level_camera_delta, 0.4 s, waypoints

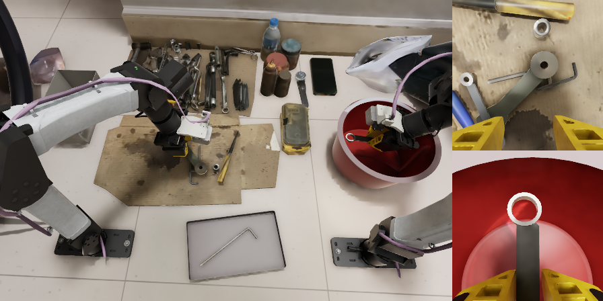R 377 611 344, -52 85 12, 15 -5 99, 19. L -123 611 334, 26 96 -7, -17 -2 -99, 37. Camera 722, -2 89 46, 100 2 0

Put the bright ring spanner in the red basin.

R501552504501498500481 L540511484501522493499
